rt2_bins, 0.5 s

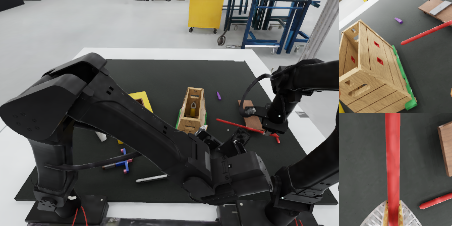R 253 -329 94, 19 -7 -98, 91 -37 20, 7. L 135 -125 179, 93 -25 -26, -34 -81 -47, 90. Camera -208 -4 563, 76 3 -65, 4 -100 0

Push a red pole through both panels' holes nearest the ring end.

0 131 142 129 126 127 144 255 128 128 128 129 129 128 1
